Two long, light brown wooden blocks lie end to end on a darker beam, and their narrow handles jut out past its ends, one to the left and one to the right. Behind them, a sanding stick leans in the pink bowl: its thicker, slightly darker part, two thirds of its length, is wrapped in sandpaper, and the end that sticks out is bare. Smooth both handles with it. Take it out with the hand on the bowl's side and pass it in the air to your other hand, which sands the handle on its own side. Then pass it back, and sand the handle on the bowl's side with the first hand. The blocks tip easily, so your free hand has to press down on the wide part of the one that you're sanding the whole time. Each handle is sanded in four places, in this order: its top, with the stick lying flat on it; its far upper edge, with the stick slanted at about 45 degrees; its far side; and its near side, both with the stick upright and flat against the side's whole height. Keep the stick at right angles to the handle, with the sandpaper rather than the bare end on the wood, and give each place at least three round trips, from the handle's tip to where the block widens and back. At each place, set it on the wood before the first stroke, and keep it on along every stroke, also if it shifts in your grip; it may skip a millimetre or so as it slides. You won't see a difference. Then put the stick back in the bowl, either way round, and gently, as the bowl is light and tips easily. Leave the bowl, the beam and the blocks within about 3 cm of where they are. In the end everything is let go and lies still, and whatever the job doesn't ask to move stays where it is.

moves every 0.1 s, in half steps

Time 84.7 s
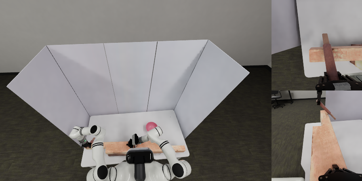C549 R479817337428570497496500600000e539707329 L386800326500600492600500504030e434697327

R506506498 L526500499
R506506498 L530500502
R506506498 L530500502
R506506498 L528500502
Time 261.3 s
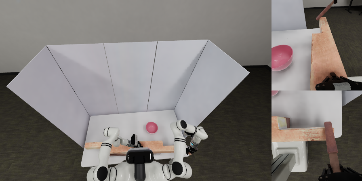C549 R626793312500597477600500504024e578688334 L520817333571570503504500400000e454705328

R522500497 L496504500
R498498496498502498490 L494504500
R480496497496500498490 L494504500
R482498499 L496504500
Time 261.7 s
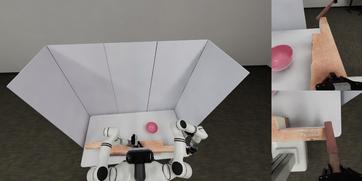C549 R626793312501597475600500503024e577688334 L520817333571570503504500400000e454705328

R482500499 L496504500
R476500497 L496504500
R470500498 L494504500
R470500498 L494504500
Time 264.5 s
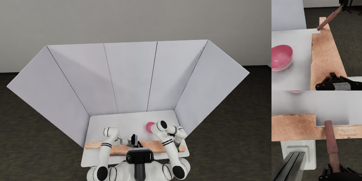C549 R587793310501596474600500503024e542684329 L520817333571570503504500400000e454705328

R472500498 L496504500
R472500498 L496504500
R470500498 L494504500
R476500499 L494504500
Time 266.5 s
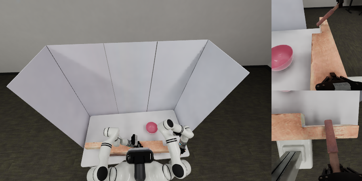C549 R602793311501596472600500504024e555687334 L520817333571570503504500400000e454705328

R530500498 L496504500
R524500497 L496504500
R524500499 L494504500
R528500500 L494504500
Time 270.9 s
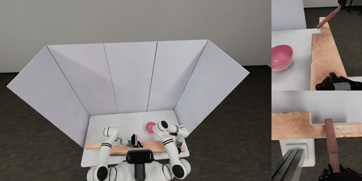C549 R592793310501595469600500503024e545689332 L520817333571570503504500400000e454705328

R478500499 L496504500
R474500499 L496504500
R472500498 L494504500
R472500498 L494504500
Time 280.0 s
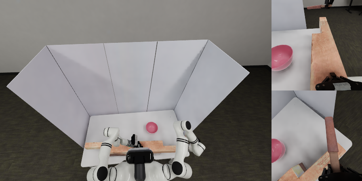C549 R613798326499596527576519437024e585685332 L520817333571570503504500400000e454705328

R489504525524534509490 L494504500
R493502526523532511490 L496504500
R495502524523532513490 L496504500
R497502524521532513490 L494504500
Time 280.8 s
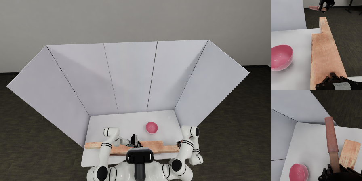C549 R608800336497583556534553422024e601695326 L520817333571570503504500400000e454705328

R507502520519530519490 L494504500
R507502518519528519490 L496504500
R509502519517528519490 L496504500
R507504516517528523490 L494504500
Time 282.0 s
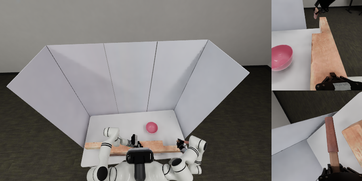C549 R611802346497558581454571447024e616713311 L520817333571570503504500400000e454705328

R516502507510520529490 L496504500
R516502507510520529490 L496504500
R518502507510520531490 L494504500
R518502505510520533490 L494504500
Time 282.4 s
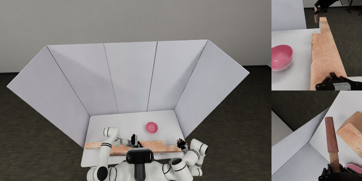C549 R614803347497552586430560461024e618716306 L520817333571570503504500400000e454705328

R520502503508518529490 L496504500
R518502501507516526490 L496504500
R514502503505510518490 L494504500
R512502503503508516490 L494504500
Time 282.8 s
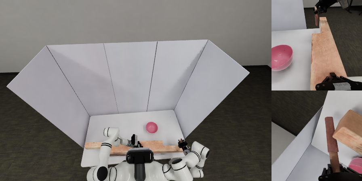C549 R618803347497548588417547471023e620719301 L520817333571570503504500400000e454705328

R512500503505510518490 L496504500
R512500503505510516490 L496504500
R508500500503508514490 L494504500
R508500502503506512490e507498486 L494504500
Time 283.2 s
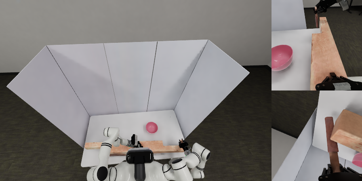C549 R619804347497546589410537478023e620720299 L520817333571570503504500400000e454705328

R510500503501506512490 L496504500
R514498499501506510490 L496504500
R512496503503506510490 L494504500
R508496504503504510490 L494504500
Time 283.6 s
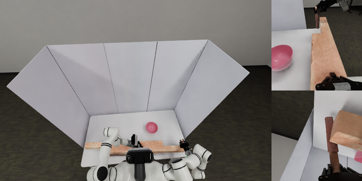C549 R621804347497545589406529482023e621720297 L520817333571570503504500400000e454705328

R506498504502504508490 L496504500
R504498504 L496504500
R506498502502504504490 L494504500
R508498502504504508490 L494504500
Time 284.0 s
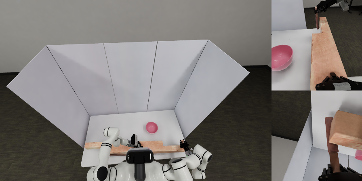C549 R622804346497545589404525485023e622720296 L520817333571570503504500400000e454705328

R508498502502504508490 L496504500
R506498502502504508490 L496504500
R508496504501506510490 L494504500
R510496503502506508490 L494504500
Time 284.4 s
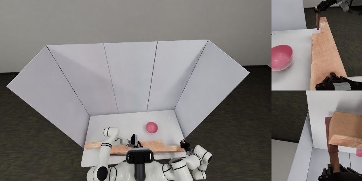C549 R623804346497545589402517489023e622721295 L520817333571570503504500400000e454705328

R508496502504504508490 L496504500
R508498502504502506490 L496504500
R502498504 L494504500
R500498504 L494504500
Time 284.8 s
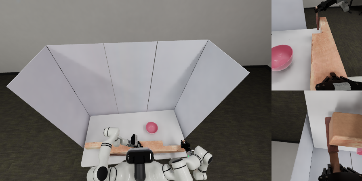C549 R624804346497543590401513490024e622721294 L520817333571570503504500400000e454705328

R500498506 L496504500
R500496506 L496504500
R500496506 L494504500
R500496504 L494504500
R500498504 L496504500
L496504500
L494504500
L494504500
L496504500
L496504500
L494504500
R504500498500502504490 L494504500
R506500498500504508490 L496504500
R506502496499504510490 L496504500
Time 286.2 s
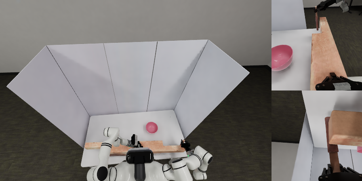C549 R625804347497543590401509492024e622721294 L520817333571570503504500400000e454705328

R508502494499504510490 L494504500
R508502494498506508490 L494504500
R506502494498506508490 L496504500
R508500496499504510490 L496504500
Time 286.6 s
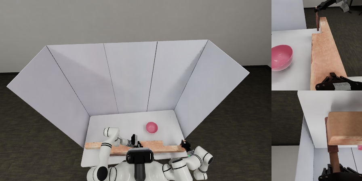C549 R626804346497543590400502496024e622721293 L520817333571570503504500400000e454705328

R508500496500504508490 L494504500
R504502496 L494504500
R502502496 L496504500
R502500496 L496504500
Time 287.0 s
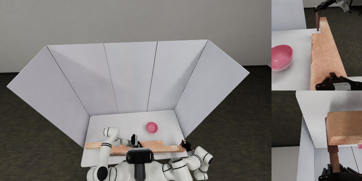C549 R627804346497543590400500497024e623721293 L520817333571570503504500400000e454705328

L494504500
L494504500
L496504500
L496504500
L494504500
L494504500
L496504500
L496504500
L494504500
L494504500
R500500498 L496504500
R502498494502500500490 L496504500
R502500492 L494504500
R498502492 L494504500
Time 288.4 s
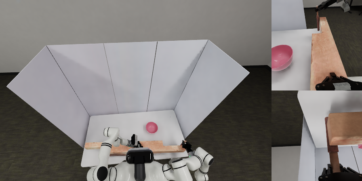C549 R627804345497542591400500497024e623721292 L520817333571570503504500400000e454705328

R496502496 L496504500
R498502496 L496504500
R498502498 L494504500
L496504500
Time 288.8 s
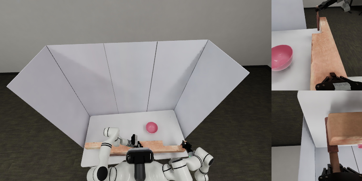C549 R627804344497542591400500497024e623722292 L520817333571570503504500400000e454705328

R486502499 L496504500
R474504499498500500490 L494504500
R480502501 L494504500
R480500503 L496504500
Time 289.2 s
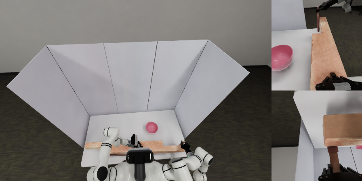C549 R624804344498543590400500497024e623721292 L520817333571570503504500400000e454705328

R476500503 L496504500
R470500502 L494504500
R470500502498500500490 L494504500
R470498502 L496504500
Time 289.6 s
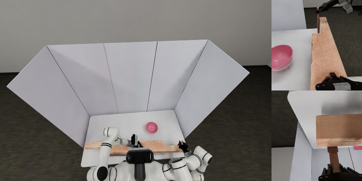C549 R619804344498544590400501497024e622722294 L520817333571570503504500400000e454705328

R470498502 L496504500
R472498502 L494504500
R476500503 L494504500
R476500503 L496504500
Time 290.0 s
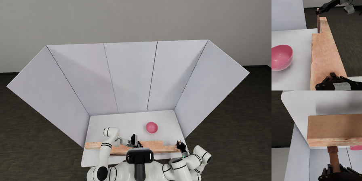C549 R613804343498544590400500497024e621722295 L520817333571570503504500400000e454705328

R472500502 L496504500
R468500502 L494504500
R470498502 L494504500
R470498502 L496504500
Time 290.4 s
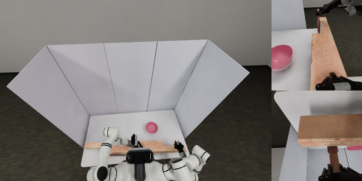C549 R607804343498544590400501497024e620724296 L520817333571570503504500400000e454705328

R470500502500500502490 L496504500
R468500502 L494504500
R476500503 L494504500
R474500503 L496504500
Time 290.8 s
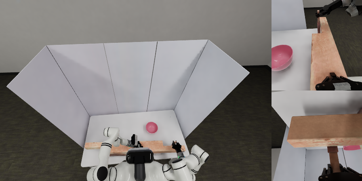C549 R602804343497545589400500497024e619725297 L520817333571570503504500400000e454705328

R472500500 L496504500
R468500500 L494504500
R470500500 L494504500
R468500502498500500490 L496504500
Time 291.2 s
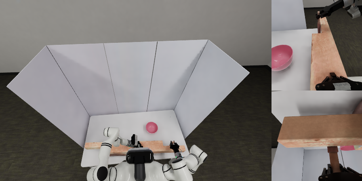C549 R596804343498545589400501497024e617728297 L520817333571570503504500400000e454705328

R468500502 L496504500
R468500500 L494504500
R476500501 L494504500
R474500501 L496504500
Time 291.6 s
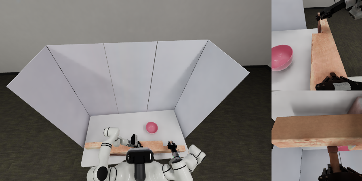C549 R591804343498545589400501497024e616730298 L520817333571570503504500400000e454705328

R470500500 L496504500
R468500500 L494504500
R468500500 L494504500
R468500500 L496504500
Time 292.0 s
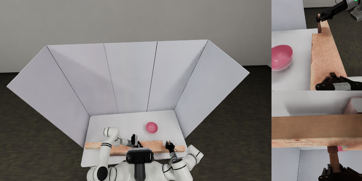C549 R585804343498545589400501497024e613733298 L520817333571570503504500400000e454705328

R468500500 L496504500
R468500500e492510498 L494504500
R474500501e496508496 L494504500
R498504496498500502490 L496504500
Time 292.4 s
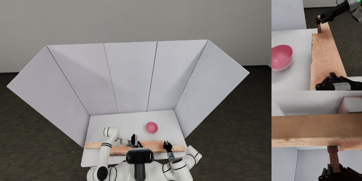C549 R580804343497545589400500497024e612735298 L520817333571570503504500400000e454705328

R520502497 L496504500
R520500499 L494504500
R522500501 L494504500
R524500501 L496504500
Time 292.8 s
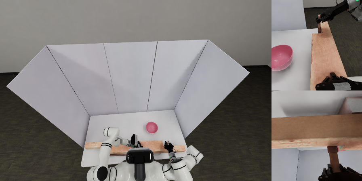C549 R583804342497546589400499497024e614733297 L520817333571570503504500400000e454705328

R532500502498500498490 L496504500
R532500502 L494504500
R532500502 L494504500
R532500502 L496504500
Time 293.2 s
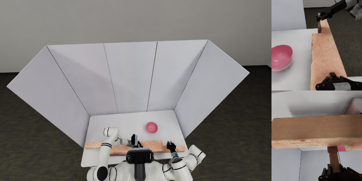C549 R589804342497547588400499497024e616729297 L520817333571570503504500400000e454705328

R532500502 L496504500
R526500501 L494504500
R526500501 L494504500
R528500502 L496504500
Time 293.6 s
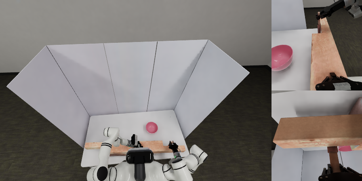C549 R595804343497547588400499497024e618726297 L520817333571570503504500400000e454705328

R532500502 L496504500
R532500502498498500490 L494504500
R532500502 L494504500
R534498504 L496504500
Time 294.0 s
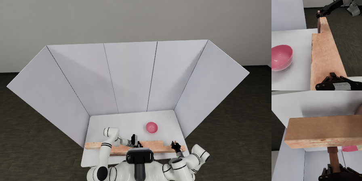C549 R601804343497548588400499497024e620723297 L520817333571570503504500400000e454705328

R530498504 L496504500
R524498501 L494504500
R524500501 L494504500
R528500502 L496504500
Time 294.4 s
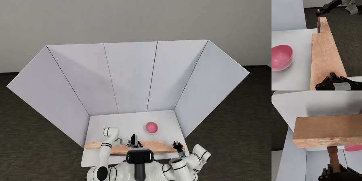C549 R606804343496547588400499497024e621721296 L520817333571570503504500400000e454705328

R532500502 L496504500
R532500500 L494504500
R532500500 L494504500
R532500502498500498490 L496504500
